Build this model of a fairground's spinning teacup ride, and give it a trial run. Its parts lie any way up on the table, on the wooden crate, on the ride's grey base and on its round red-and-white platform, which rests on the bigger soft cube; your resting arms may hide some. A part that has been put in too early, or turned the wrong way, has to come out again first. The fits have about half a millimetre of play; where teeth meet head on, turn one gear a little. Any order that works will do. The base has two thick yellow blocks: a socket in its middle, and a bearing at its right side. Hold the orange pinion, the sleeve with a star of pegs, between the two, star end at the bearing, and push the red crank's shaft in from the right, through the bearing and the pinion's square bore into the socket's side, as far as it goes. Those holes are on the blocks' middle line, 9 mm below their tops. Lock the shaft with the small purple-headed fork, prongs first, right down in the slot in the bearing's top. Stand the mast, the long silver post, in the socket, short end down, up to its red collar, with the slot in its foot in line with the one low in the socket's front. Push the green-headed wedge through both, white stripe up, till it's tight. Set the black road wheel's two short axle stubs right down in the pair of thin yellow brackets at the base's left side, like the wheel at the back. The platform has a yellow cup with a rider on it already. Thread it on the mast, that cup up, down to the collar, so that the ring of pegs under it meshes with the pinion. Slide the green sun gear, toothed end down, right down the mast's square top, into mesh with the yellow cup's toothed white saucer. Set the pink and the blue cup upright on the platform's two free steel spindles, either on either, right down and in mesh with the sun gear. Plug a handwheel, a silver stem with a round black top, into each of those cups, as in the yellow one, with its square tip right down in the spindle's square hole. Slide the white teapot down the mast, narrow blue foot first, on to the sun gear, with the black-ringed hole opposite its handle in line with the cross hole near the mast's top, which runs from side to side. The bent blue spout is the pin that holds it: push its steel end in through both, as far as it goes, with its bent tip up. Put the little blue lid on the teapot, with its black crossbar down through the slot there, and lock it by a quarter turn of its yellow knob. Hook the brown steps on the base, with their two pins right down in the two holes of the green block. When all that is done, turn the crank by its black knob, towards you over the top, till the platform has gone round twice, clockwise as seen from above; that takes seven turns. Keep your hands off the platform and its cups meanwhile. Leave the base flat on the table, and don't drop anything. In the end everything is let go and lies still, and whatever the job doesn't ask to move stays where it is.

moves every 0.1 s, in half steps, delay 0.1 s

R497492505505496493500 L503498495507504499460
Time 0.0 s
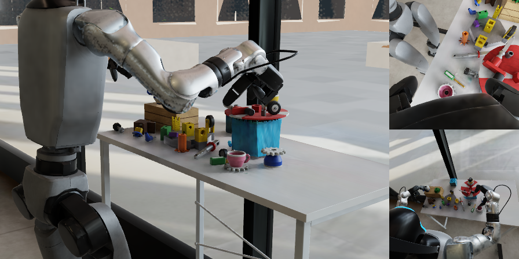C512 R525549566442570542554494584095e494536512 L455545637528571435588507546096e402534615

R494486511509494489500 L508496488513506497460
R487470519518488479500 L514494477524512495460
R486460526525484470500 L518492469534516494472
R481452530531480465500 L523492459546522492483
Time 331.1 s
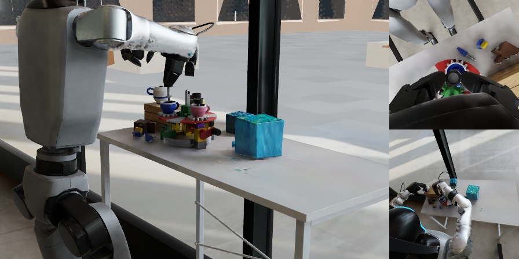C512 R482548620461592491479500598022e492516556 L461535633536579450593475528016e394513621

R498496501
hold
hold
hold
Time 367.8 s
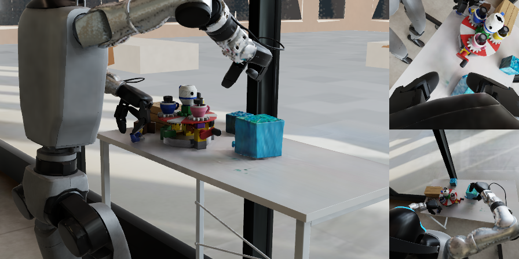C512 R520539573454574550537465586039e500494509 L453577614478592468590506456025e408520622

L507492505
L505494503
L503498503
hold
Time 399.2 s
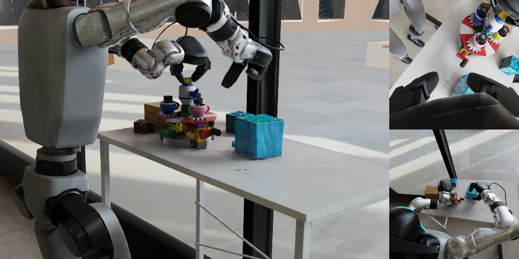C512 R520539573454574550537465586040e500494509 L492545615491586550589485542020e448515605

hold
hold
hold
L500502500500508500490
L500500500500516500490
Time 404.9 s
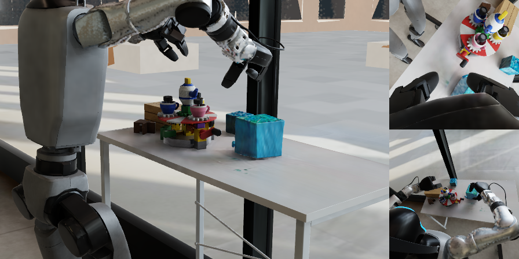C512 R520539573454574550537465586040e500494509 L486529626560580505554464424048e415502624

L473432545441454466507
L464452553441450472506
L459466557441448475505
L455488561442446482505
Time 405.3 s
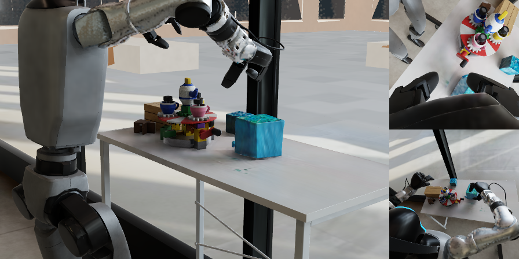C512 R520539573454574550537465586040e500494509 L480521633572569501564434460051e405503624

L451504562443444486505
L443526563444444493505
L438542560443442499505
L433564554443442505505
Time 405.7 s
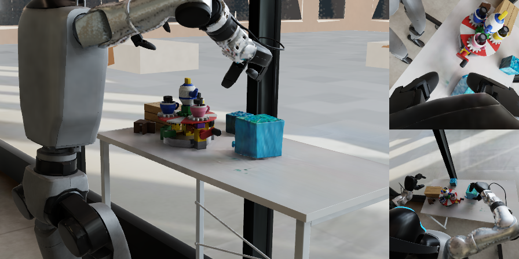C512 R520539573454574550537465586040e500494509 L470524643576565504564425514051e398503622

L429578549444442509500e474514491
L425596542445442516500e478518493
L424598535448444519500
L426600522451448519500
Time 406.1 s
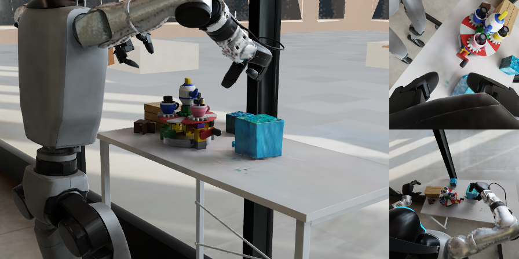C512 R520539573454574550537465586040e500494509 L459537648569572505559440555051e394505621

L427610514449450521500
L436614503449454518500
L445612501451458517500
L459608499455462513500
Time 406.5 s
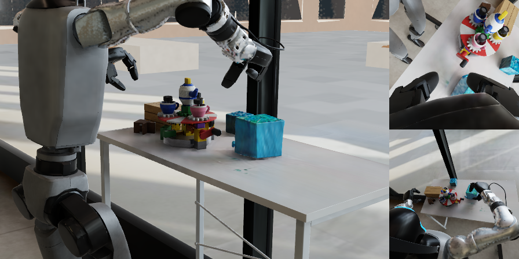C512 R520539573454574550537465586040e500494509 L450554648560580499543469585051e394509621

L472604498458466507500
L489594496464470502500
L502584499470474497500
L516566500479480492500
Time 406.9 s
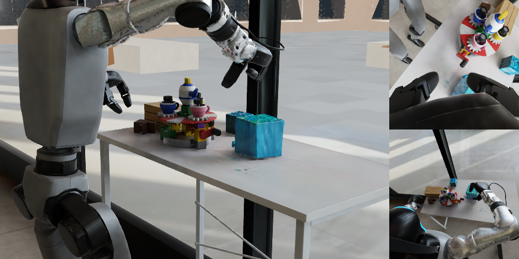C512 R520539573454574550537465586040e500494509 L448570647559580490526493596051e398518621

L518556503484484490500
L518542503489490491500
L517536504493492492500
L507520502
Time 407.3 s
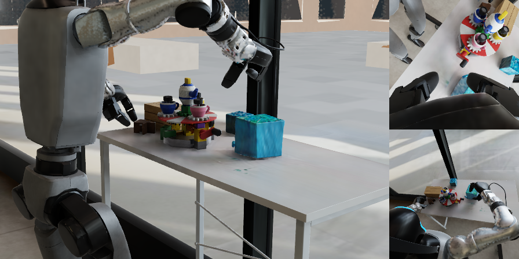C512 R520539573454574550537465586040e500494509 L453579647566574488515503599051e404526620

L498512501
L496504501
L493504501
L495504497
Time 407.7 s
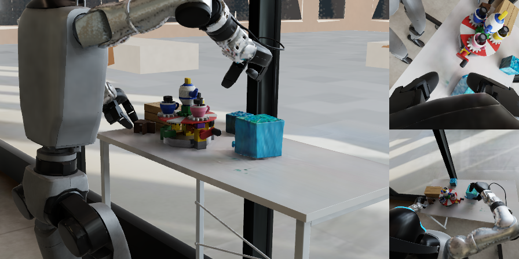C512 R520539573454574550537465586040e500494509 L454580647567574489514503599051e405527619

L496504498
L496502498
L496502501
L497502500
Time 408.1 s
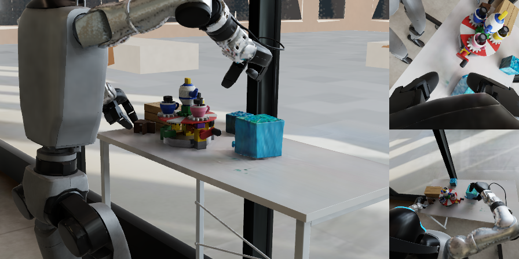C512 R520539573454574550537465586040e500494509 L454580647566574489514502599051e405527619

hold
hold
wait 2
L507502499
L516504497
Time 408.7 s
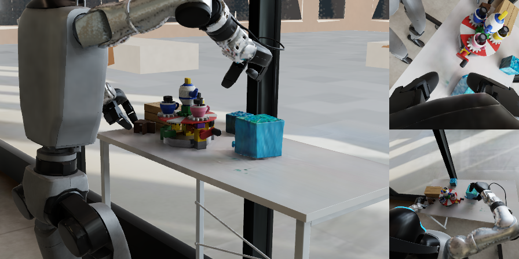C512 R520539573454574550537465586040e500494509 L454581647566574488515502599051e406528619

L521504497
L523502496
L516500500
L514500498
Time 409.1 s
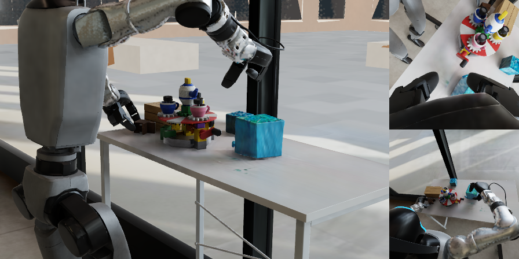C512 R520539573454574550537465586040e500494509 L457582646566574488515503599051e408529619

L517500498
L519502497
L517502498
L517502498
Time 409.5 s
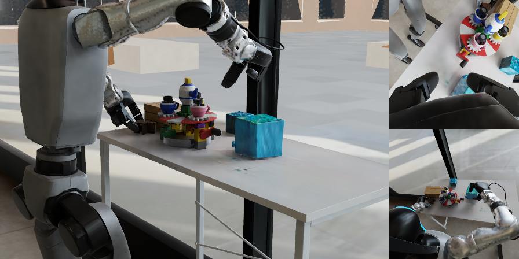C512 R520539573454574550537465586040e500494509 L459582646566574488515502599051e410529618

L513500499
L509498498
L504498499500502500460
L506498498500502500460
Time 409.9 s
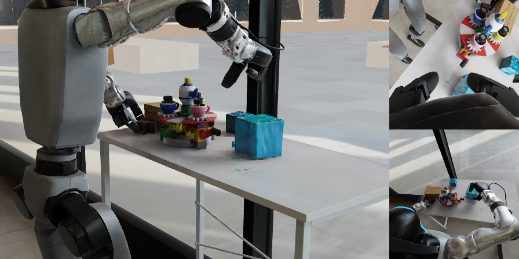C512 R520539573454574550537465586040e500494509 L460582646566575489514502599049e411530618

L506498498500502500460
L504496499500502500460
L504498499499502498460
L504498499499502498460
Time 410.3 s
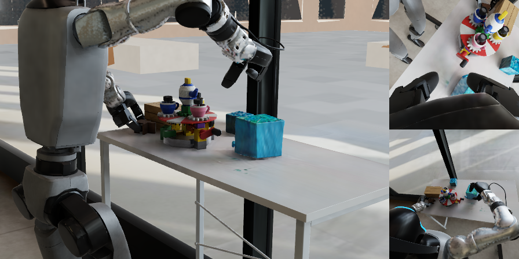C512 R520539573454574550537465586040e500494509 L460582646565575488515503599045e411530618

L503498500
hold
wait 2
R494502502502502506511 L501486502
R490502506506504513511 L498472501
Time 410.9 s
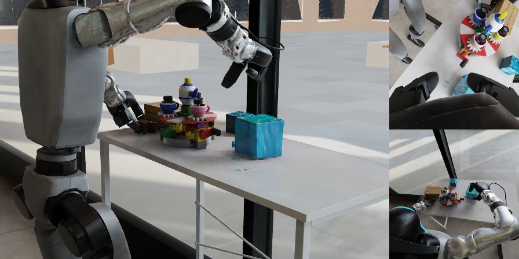C512 R520539573454574550537465586041e500495509 L460582646566574487516503599045e411529618

R481502511511508525510 L502462496502500499490
R475502514515508532507 L504460489505502496490
R466500522521510543506 L510454478511506491490
R461500526527512549505 L513446473515508487490
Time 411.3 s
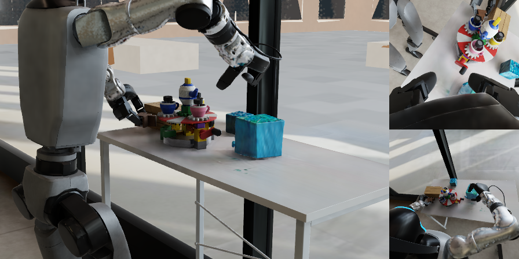C512 R518539575447564556546466582046e500496510 L461576645566574489517499598045e408526620

R453498531531516560505 L518432457521512482490
R448498532534518566505 L522418446527516476490
R447496533537518569500 L525410438532520472490
R448496535537518569500 L530410434535522470490
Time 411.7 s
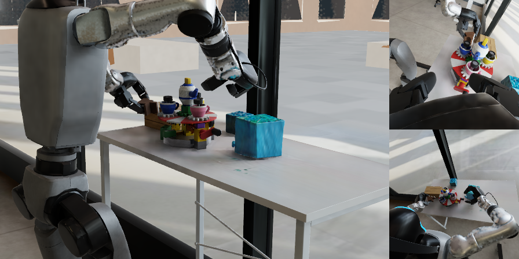C512 R510540579436533570564473572047e502500511 L463565638573568493524483596045e404523621

R451494532537518566500 L530414437537520470490
R453494531534516563500 L528422441536520471490
R457492527532516557500 L524430442534518473490e493518492
R459492526529516554500 L521438445534518475490e496526490
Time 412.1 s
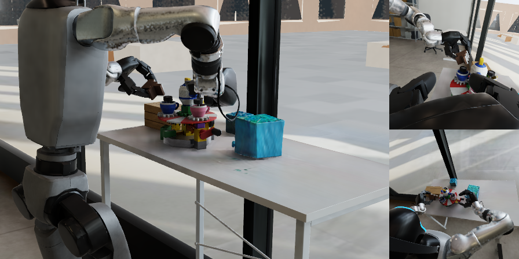C512 R502541584439494579579489560047e504507515 L467553628583556496531460586045e402522621

R463492522527514549500 L527432439542520469490
R466494519524512546500 L531426435548524463490
R472494517521510540500 L533438423552526462490
R473496515519510537500 L534446417552528462490e525542483
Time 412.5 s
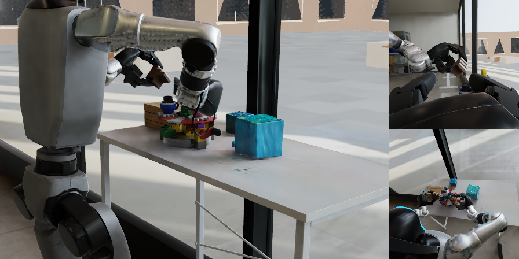C512 R496541588452467581585505553047e504515519 L472543618591541497532435569045e403527619

R476496513518510532500 L531460420549526465490e526546478
R475496511518508532500 L526466429548524466490
R477496510515508529500 L524480442543520470490
R477496510515506529500 L522488443537520473490
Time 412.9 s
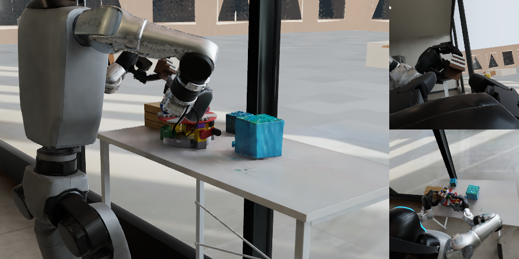C512 R492541591465451579586516548047e503522522 L478538606597523491524413543045e408533616

R486496505510504518500 L519496449530516476490e519534476
R492496499506502510500 L516500454527514479490e512536474
R497496497 L509498474517508486490
R495498497 L503494492509504492490
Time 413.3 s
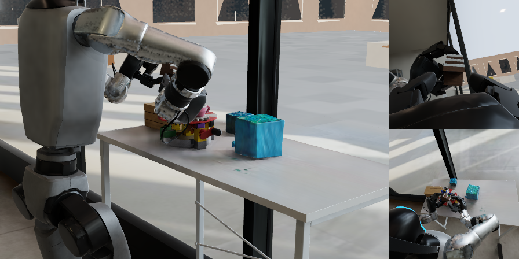C512 R491541592472443578586522547047e502525524 L482539599598512485516404524045e412537613

R493500498
R493500498
R493500498
R496500498
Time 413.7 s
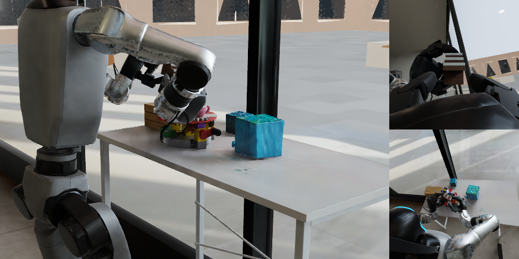C512 R491541592473443578586523546047e502525524 L482538599598511484514403521045e413537613

hold
hold
hold
hold
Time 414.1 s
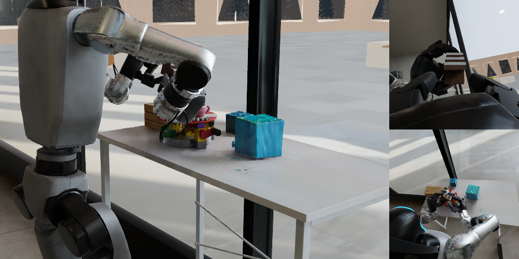C512 R490541592473443577585523547047e502526524 L482538599598510484514403522045e412538613

hold
R497494508
R492488518
R490482525
R490480528
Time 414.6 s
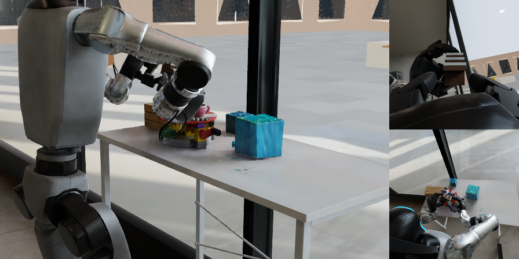C512 R489540593473443577585523547047e502525525 L482538598598510484514403522045e412538613

R494482524
R495486518
R499492511
R501494507
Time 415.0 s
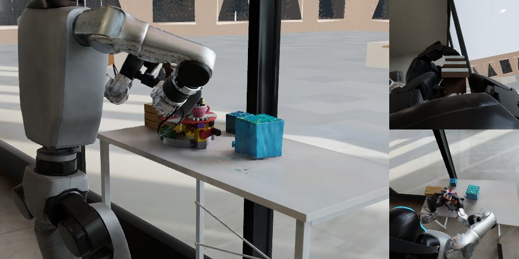C512 R488537597472443577585523547047e502525528 L482538598598510484514403522045e412538613

R501496504500500500460
R503496503500502500460
R503496503500502500461
R501496504502500499473
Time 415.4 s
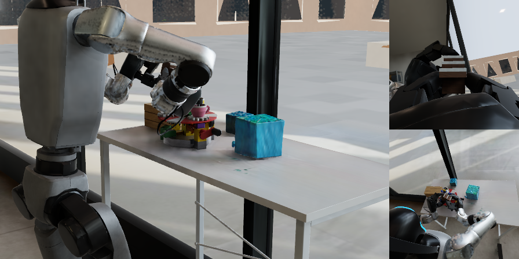C512 R488537597473443578585523547031e502525528 L482538598598510483514403522045e412538613

R500496503502500499473
R501496502502500499473
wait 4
L500502500501500502520
L500502500501500502520
L500502500501500502517
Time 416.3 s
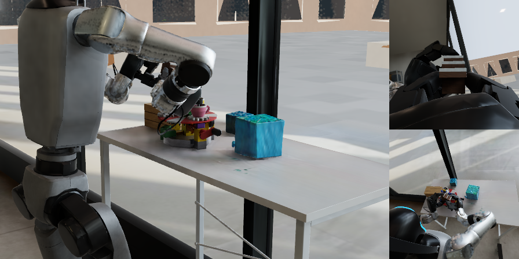C512 R488537597473443578585523547031e502525528 L482538598598510484513403522048e412538613

L500502500501500502511
L500500500500500500508
L500500500500500500507
L500498500500500500506
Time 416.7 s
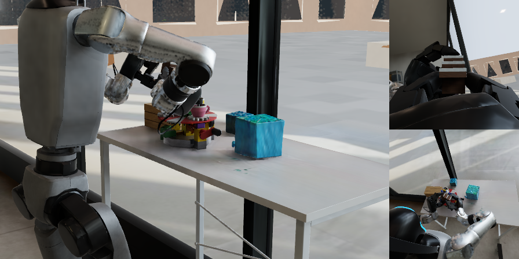C512 R488537597472443577585523547031e502524528 L482538598598511484514403522054e412538613

L500498500500500500505
L500498500500500500505
L500498500500500500505
L500498500499500498505
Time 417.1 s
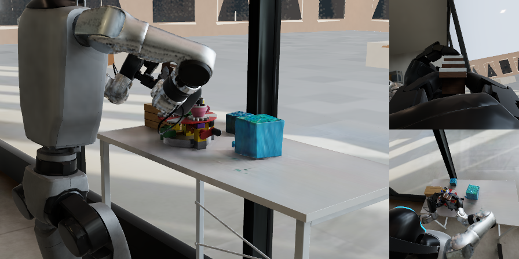C512 R488537597472443577585522547031e502524528 L482538598598511484514403522055e412537613

L500500500499500498505
L500500500500500500505
L487498501500500500505
L474496504
L464494508
L461490510501502502500e448502495
L478484517502504506495e456498498
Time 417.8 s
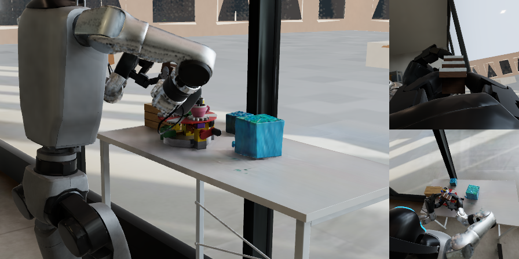C512 R488537597473443577585522547031e502524528 L478538600598513484516404521055e408536614

L497474527507506508495
L515468535509508513500
L522474537506508522500
L530478537505510533500
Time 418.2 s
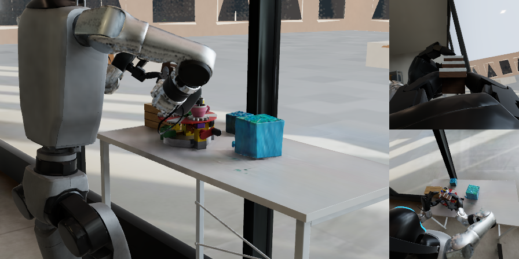C512 R488537597473443577585522547031e502524528 L477535605596521482524404517055e404533616

L537482539504512541500
R493502492493496498490e501498483 L543490537502514554500
R490502485488490495490e505488475 L544500536500514564500
R476496479482482489490 L542512530495514573500
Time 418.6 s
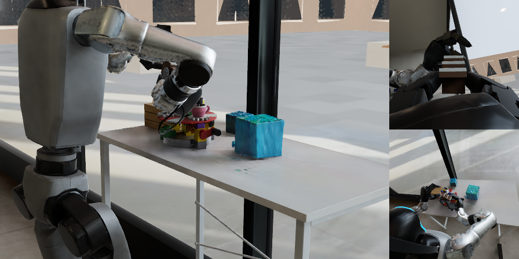C512 R488537596471446579585523547031e502523527 L483531612582551474554417509055e407522621

R462494478481472485490 L538522525493512578500e542458511
R450498480480462477490 L529530517490508583500e548464506
R447504482478456472490 L520530514489504584500
R447510491478450466490 L508520512489498584500
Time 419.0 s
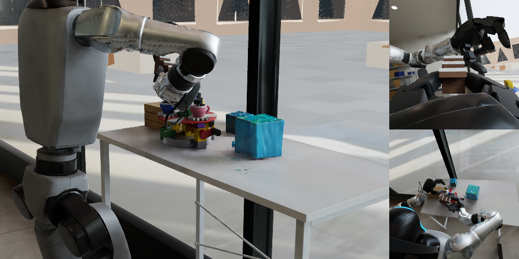C512 R483536593453458577580517558031e504517523 L488532614552579467584447506055e414515623

R452518494477450464490 L497524508489494587500
R460530500473446460490 L485516508490488583500
R473536502470444454490 L481508506489484579500
R492540509465446454490 L474496504491476572500
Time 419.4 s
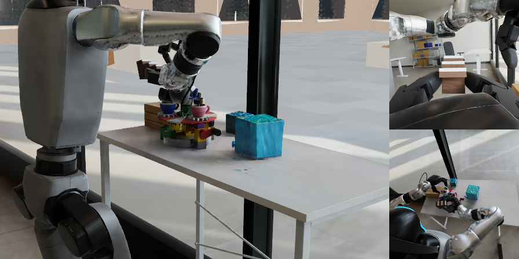C512 R474537593423481561561509579031e505508525 L488532613508593463600495507055e425506622

R506540510462452456490 L473488502493470568500
R524532516459462459490 L469476501493460562500
R536524519456470462490 L466470498493452559500
R544510523454478466490 L466466495492442549500
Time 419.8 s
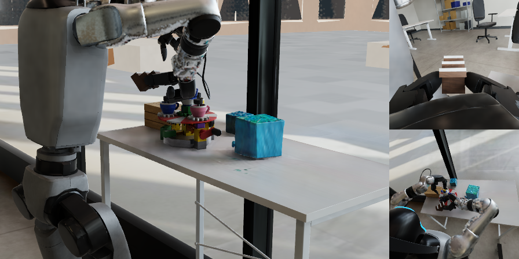C512 R474544595407519531534515593031e503499534 L484527611474587458589539524055e435497617

R548498524455486470490 L469468492494436542500
R546484526456496474490 L475476493495434531500
R544476526459504480490 L478484493497436524500
R538466525460512485490 L479494497499442517500
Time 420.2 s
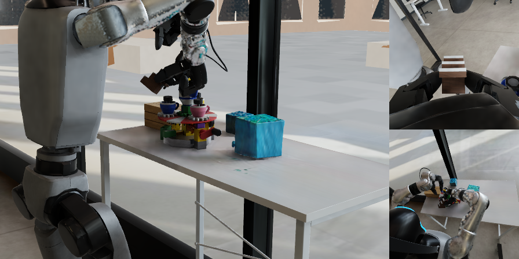C512 R479543599409540515528531591031e499492542 L481523608470580448568556547055e440491612

R534460524463518488490 L479498500501448513500
R527454522464524492490 L481504503504454510500
R521452518465528493490 L481506503504460507500
R516456515470530497490e471490528 L490502504504476505500
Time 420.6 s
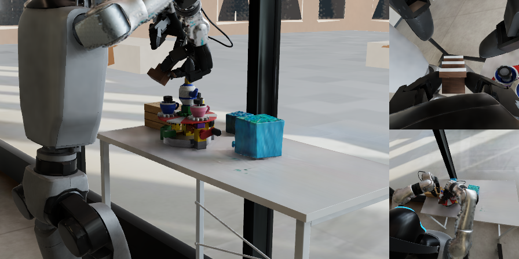C512 R483538602414550509537549579031e492486550 L479524606478577440547562563055e442490610

R511462512477530498490e479496521 L497496505503486500500
R508472509489520499490 L502494506502494499500
R505484506494512500490 L504492505
R508490506 L504492505
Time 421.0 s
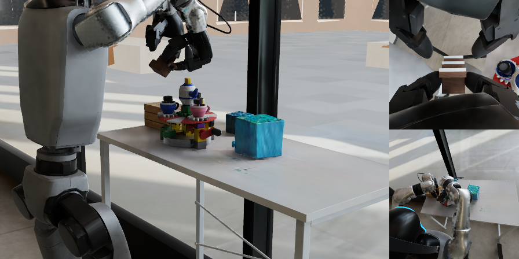C512 R483534603416552513546559567031e488485554 L478524606481577439541563567055e442489609

R507490505 L504494505
R507492505 L503496503
R507492505 L503496503
R507494505
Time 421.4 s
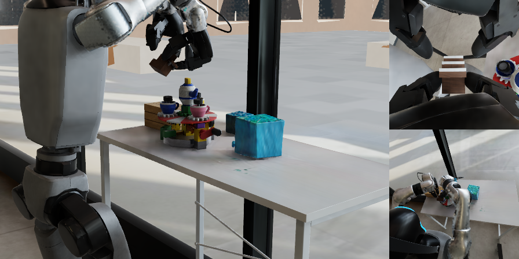C512 R484533604416552514547559566031e488485554 L478524607482578439540562567055e442489609

R503496503
hold
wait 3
L498508494
L496514490
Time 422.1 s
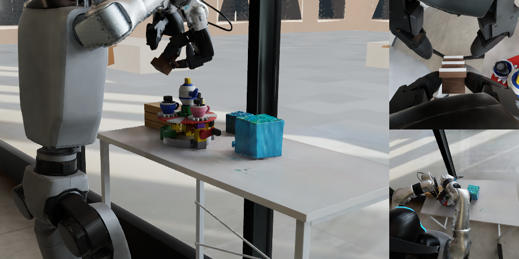C512 R485533604416553515548558566031e488485554 L478524607482578440540562568055e442489609

L495518486
L497520484
L498514489
L498514491
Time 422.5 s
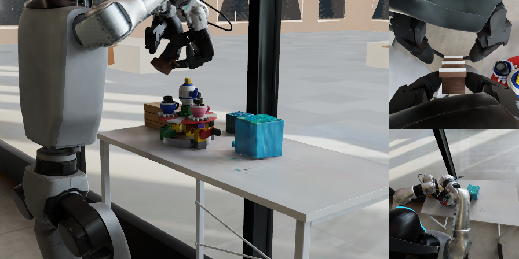C512 R485533604416553515548558566031e488485554 L477526605482578440540561568055e443490609

L498514491
L496516490
L498514489502500499500
L496514490
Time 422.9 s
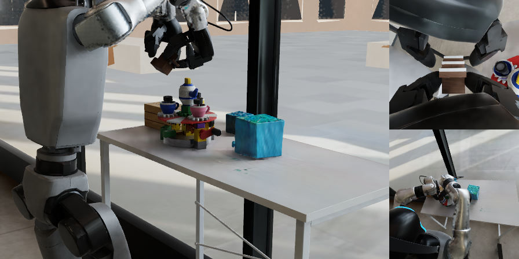C512 R485533604416553515548558566031e488485554 L477528604482578440541561568055e443491609

L496510490
L495506494
L497504500498498501460
L498502501500498500460
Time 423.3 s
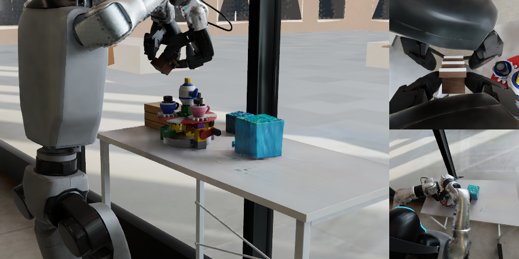C512 R484533604416553515548558566031e488485554 L477529602482578440541561568050e443490608

L498500501500498500460
L500500500500500500473
L500500500500500500473
L500500500500500500473
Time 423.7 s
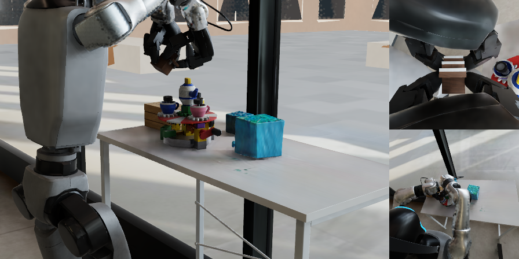C512 R484533604416553515548558566031e488485554 L477530602482578440541561568031e443490608

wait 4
R500500500500500500520
R502500499500500500520
R500500500500500500517
R500500500500500500511
R500500500500500500508
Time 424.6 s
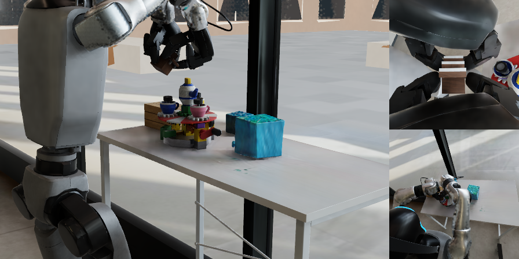C512 R484533604416553515548558566038e488485554 L477530602482578440541561568031e443490608

R500500500500500500506
R500500500500500500505
R500500500500500500505
R500500500500500500505
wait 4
R511492498 L489494496494500500490
R523486496 L478490493487502501490
